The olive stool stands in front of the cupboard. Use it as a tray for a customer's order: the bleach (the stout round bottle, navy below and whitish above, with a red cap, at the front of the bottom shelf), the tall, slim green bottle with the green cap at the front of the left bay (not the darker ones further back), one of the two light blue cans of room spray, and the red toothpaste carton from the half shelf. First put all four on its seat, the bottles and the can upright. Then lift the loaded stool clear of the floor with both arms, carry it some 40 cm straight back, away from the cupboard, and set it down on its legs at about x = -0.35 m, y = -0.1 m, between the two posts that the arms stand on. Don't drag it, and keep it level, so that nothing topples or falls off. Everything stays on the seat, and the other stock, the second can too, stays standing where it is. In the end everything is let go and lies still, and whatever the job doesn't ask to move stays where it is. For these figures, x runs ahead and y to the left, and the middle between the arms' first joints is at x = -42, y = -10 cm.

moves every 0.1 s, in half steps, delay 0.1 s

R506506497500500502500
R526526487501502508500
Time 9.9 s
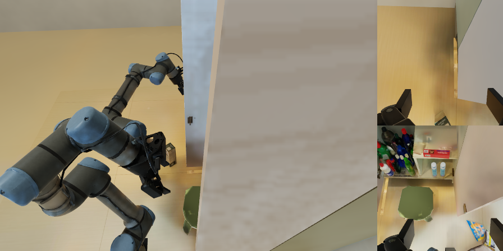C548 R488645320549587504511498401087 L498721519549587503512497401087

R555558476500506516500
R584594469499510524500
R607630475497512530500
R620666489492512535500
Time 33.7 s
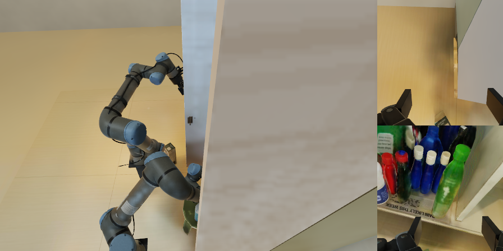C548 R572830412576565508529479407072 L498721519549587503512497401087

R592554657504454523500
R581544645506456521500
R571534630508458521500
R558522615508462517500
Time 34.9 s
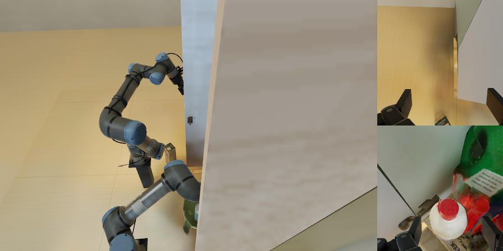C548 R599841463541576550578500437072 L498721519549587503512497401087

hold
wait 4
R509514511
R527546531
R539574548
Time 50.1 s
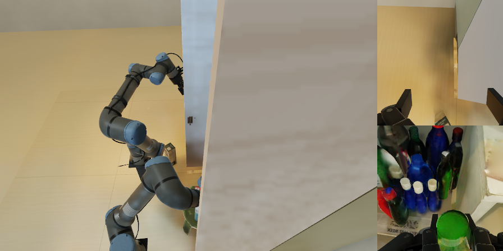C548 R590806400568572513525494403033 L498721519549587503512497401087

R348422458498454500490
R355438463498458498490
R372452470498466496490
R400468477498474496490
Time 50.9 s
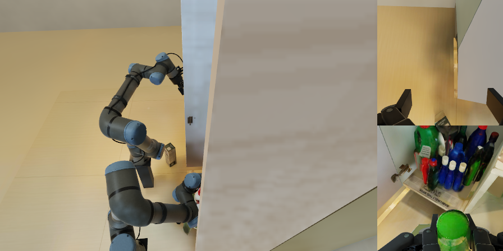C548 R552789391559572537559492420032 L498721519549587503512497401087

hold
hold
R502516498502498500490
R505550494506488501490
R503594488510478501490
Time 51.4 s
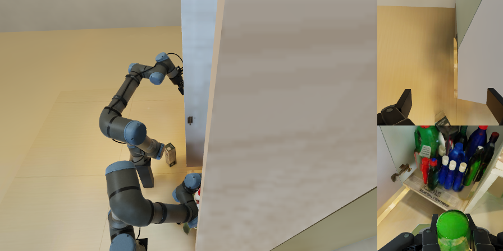C548 R553790391559571538560493420032 L498721519549587503512497401087

R494618481514468501490
R484616478516468500490
R476592477517470496490
R480560484511482495490
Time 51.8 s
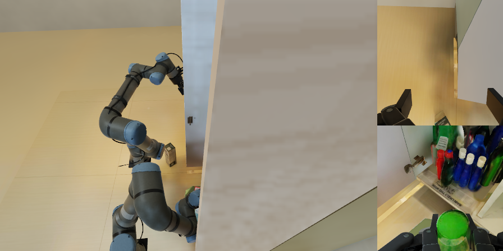C548 R552809388551567554574499432032 L498721519549587503512497401087

R489528491504490498490
R496508500
hold
hold
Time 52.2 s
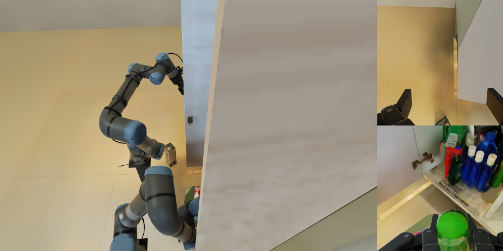C548 R550814386548565559578500437032 L498721519549587503512497401087

hold
hold
R500500500500500500540
R500500500500500500540
R500500500500500500540
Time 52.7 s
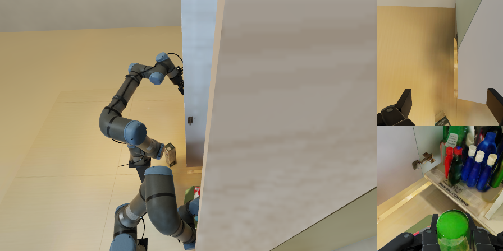C548 R550814386548565559578500437036 L498721519549587503512497401087

R500500500500500500540
R500500500500500500534
R500500500500500500520
R500500500500500500507
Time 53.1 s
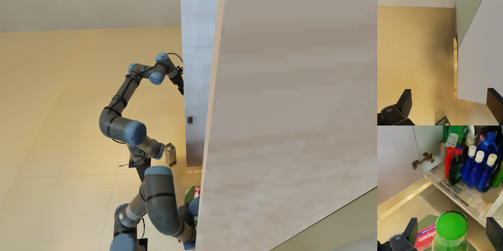C548 R550814386548565559578500437084 L498721519549587503512497401087

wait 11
R500498498
R500488496494498497500
R499474492488496497500
R495462487478492496500
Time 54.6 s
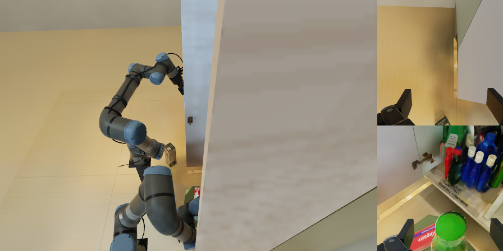C548 R550813386548565559578498438087 L498721519549587503512497401087

R492450483474490495500
R484442480471488493500
R476434475469486493500
R467430470465482492500
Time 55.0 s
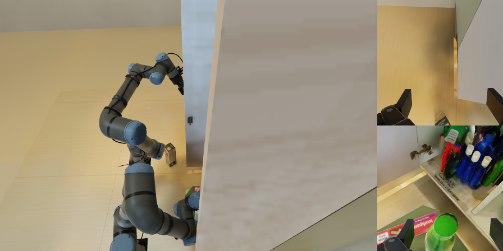C548 R548804383547573550582486444087 L498721519549587503512497401087

R457430465462480494500
R451430465464480494500
R447436464466482496500
R447442464470484497500
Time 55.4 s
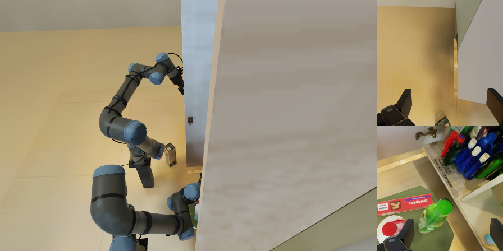C548 R540791377544581538587472459087 L498721519549587503512497401087

R451454467474486499500
R461464474482488500500
R474478483488492499500
R489490493496496500500
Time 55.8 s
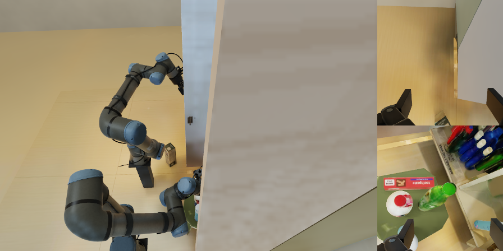C548 R532783371542586530590466471087 L498721519549587503512497401087

R496500498
R498504500
hold
hold
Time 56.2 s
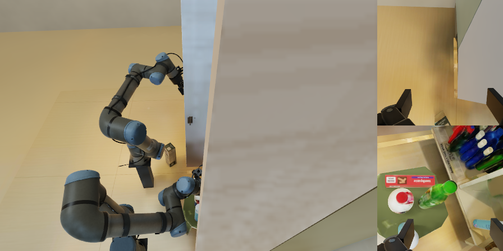C548 R531782371542586529590465473087 L498721519549587503512497401087

R504506498498498500500
R516520498494494501500
R537538496487486505500
R555558492483480508500
R570580487479474510500
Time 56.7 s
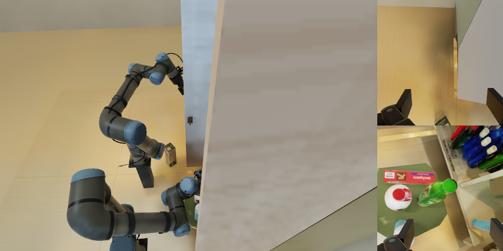C548 R535786370539588527592466480087 L498721519549587503512497401087

R576602482477468512500
R583622479476462516500
R583640473476458518500
R580656468478456520500
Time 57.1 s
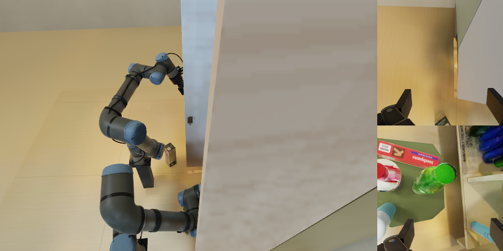C548 R549805367526594521596472504087 L498721519549587503512497401087

R570670465480454520500
R558678462484454522500
R547680459488454523500
R533676457492456523500
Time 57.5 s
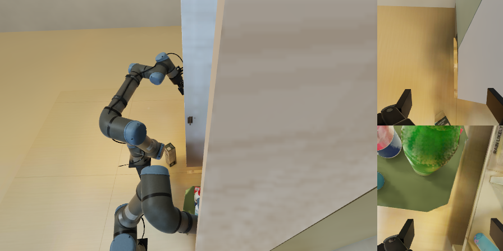C548 R561836361509599515593487534087 L498721519549587503512497401087

R520666460494460521500
R508650465496464520500
R501626468496470516500
R499596476499478512500
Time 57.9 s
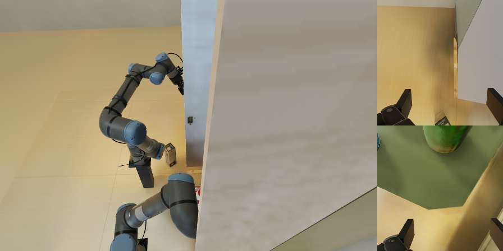C548 R565865354492599511582500557087 L498721519549587503512497401087

R498560484499488506500
R499526494500494504500
R498506498
hold
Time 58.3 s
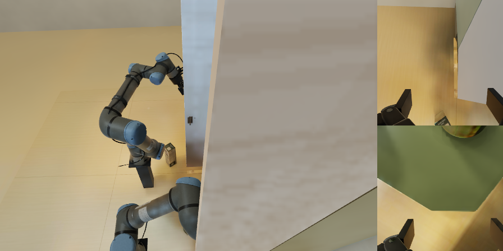C548 R564875352487599510577504563087 L498721519549587503512497401087

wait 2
L499490506502500500500
L495464526510498497500
L488422555521496494500
L477376582533494493500
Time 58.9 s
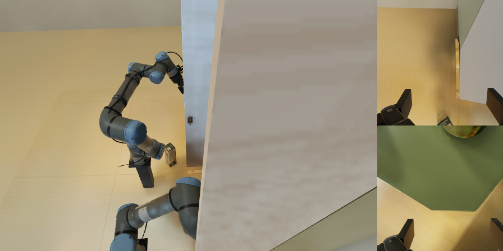C548 R564875352487599510577504563087 L498717521549587506513500401087

L466334597543492492500
L451298605553490494500
L435266604561488494500
L422238592566488499500
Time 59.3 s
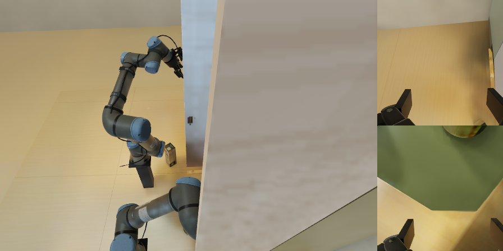C548 R564875352487599510577504563087 L491686539552579533518527405087

L408218573572486504500
L398204548576482508500
L431310521550488505500
L432310499549486509500
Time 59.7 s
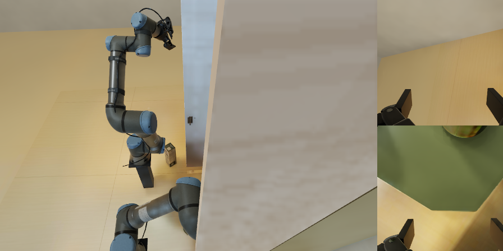C548 R564875352487599510577504563087 L475636551546557568525565428087

L426288474557484514500
L434306475551484513500
L442324456548484517500
L445314434554482522500
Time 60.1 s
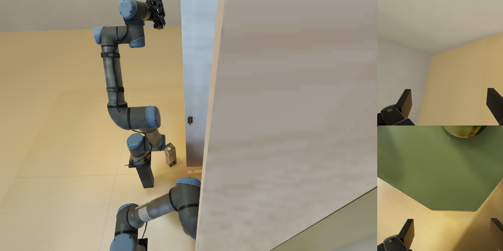C548 R564875352487599510577504563087 L463603547536536586525585454087

L435252391573474530500
L455286379565474531500
L475316371559476530500
L491350374551476530500
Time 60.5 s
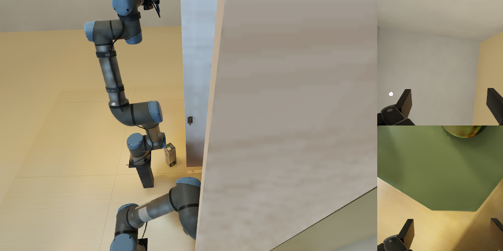C548 R564875352487599510577504563087 L454564529519503598512599495087

L506382384543478527500
L513410399536482524500
L512438427524486519500
L507464456515490512500
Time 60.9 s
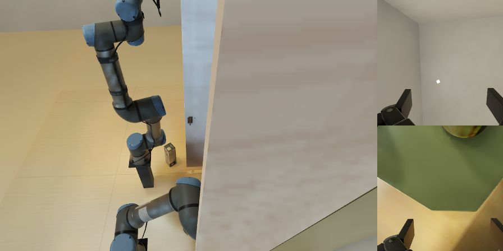C548 R564875352487599510577504563087 L455543508508479597495597522087

L504484480506496505500
hold
hold
hold
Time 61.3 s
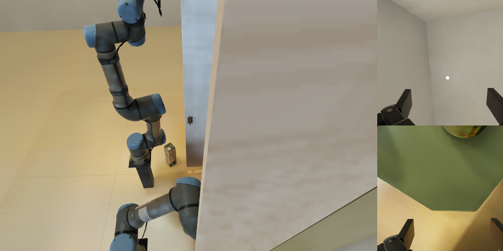C548 R564875352487599510577504563087 L456540504506475597491596526087

hold
L501494494504498502500
L505474474514494505500
L512448445527488513500
L523424412542482519500
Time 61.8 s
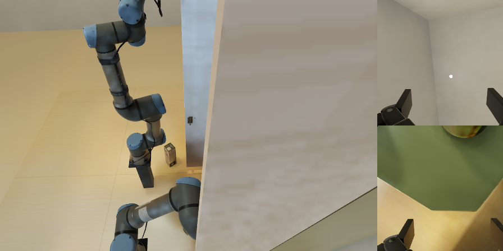C548 R564875352487599510577504563087 L456537502504470595488595530087

L540412384552476526500
L565410358561472533500
L598418331568468539500
L627438324574466546500
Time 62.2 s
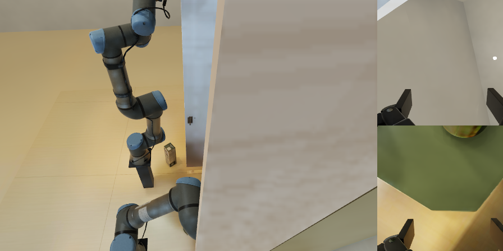C548 R564875352487599510577504563087 L465521480499440580466576556087

L664468316577466552500
L693502325576464558500
L711542349574464560500
L727578373570466562500
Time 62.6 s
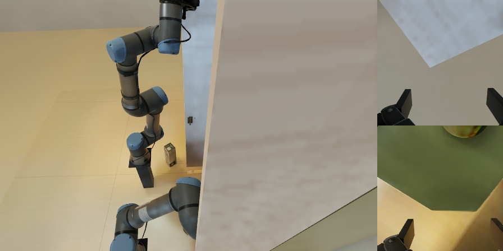C548 R564875352487599510577504563087 L495517448511411544434527570087

L730612402566468563500
L713632440558470562500
L699648465552474560500
L666642493541478553500
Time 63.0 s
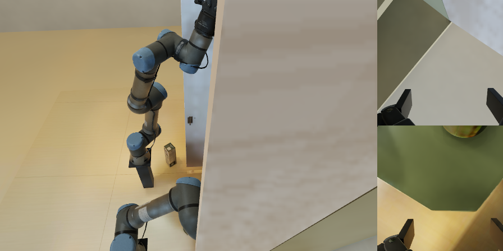C548 R564875352487599510577504563087 L535537430542410512422471555087

L632628508532482544500
L595604512522486535500
L557568510516492522500
L523528508507496511500
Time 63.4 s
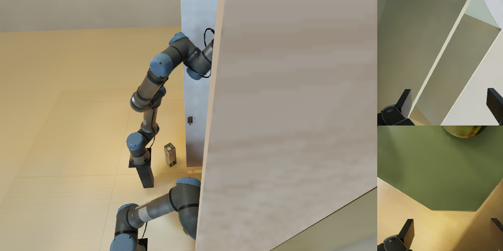C548 R564875352487599510577504563087 L558559431564423501429441539087

L506506505
hold
L502504498
hold
